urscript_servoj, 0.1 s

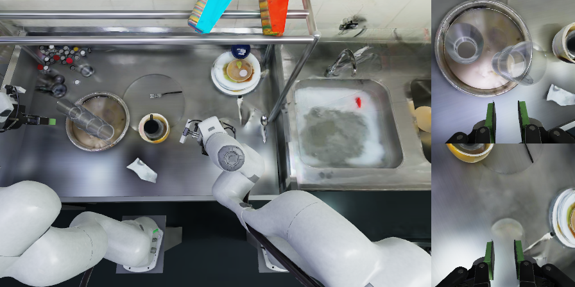R joints 24 -27 18 -160 -12 167 -19, 376 5 279, 52 23 -83, 84 -34 43, 28. L joints -20 -6 66 -122 -23 118 69, 428 630 298, 32 -30 -90, -22 -95 23, 29. Camera 46 -38 1140, 32 1 -95, 0 -100 -1
servoj([0.4129, -0.4648, 0.3090, -2.7945, -0.2030, 2.9094, -0.3373]) # right
rq_move(174) # right
servoj([-0.3458, -0.1033, 1.1479, -2.1371, -0.4035, 2.0642, 1.2033]) # left
rq_move(170) # left

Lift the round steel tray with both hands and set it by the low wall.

servoj([0.3660, -0.3150, 0.3755, -2.6872, -0.3060, 2.9562, -0.3682]) # right
rq_move(173) # right
servoj([-0.2707, 0.2471, 1.1968, -1.9427, -0.6791, 1.8569, 1.4353]) # left
rq_move(169) # left
